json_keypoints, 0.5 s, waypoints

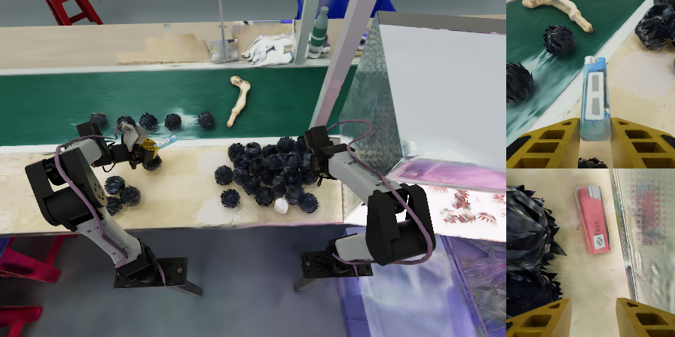R 286 -290 90, 35 -36 -86, -32 -91 25, 30. L 384 290 120, 48 -75 -45, -84 -54 -1, 20. Camera -129 -18 865, 49 -2 -87, -5 -100 0
{"right": {"points": [243.9, -246.6, 193.7, 294.1, -266.9, 83.7, 278.4, -312.4, 96.2]}, "left": {"points": [325.6, 380.2, 174.1, 366.7, 279.4, 119.8, 400.6, 301.0, 120.3]}}

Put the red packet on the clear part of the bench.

{"right": {"points": [245.8, -258.1, 175.8, 302.9, -280.8, 69.9, 287.5, -325.1, 82.1]}, "left": {"points": [326.2, 382.2, 177.4, 371.0, 281.5, 127.7, 395.1, 296.5, 127.3]}}
